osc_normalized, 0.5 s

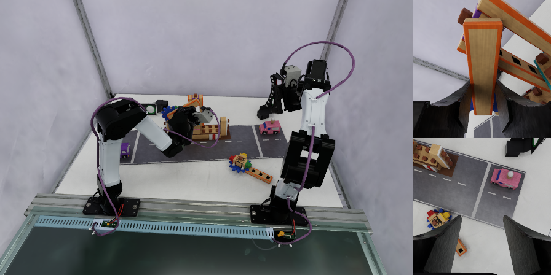R 309 -314 260, 73 34 -59, 40 -91 -2, 61. L 383 74 179, 100 -2 8, 6 -51 -86, 31. Camera -459 -83 819, 72 5 -69, 6 -100 -1

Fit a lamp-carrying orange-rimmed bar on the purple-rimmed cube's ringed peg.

[-0.065, -0.062, -0.021, -0.010, 0.007, -0.101, -0.37, 0.004, -0.009, -0.004, 0.000, 0.000, 0.000, 1.00]
